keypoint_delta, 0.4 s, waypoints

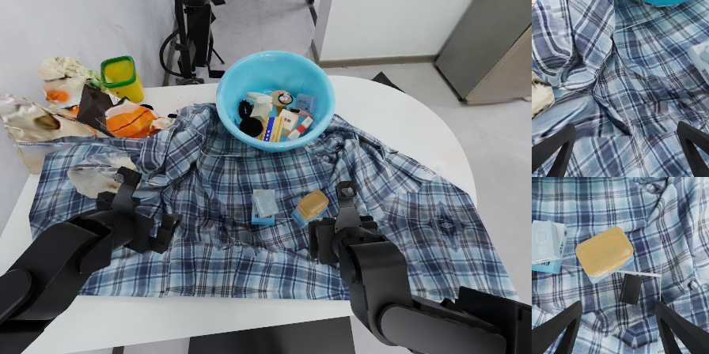R 135 473 154, -6 81 58, 99 -1 11, 71. L -221 453 181, 23 74 63, 94 0 -35, 100. Base. Camera 569, 0 87 50, 100 0 0

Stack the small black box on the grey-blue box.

R491530485534501515517505476 L500500500496500501505501498 B500500500
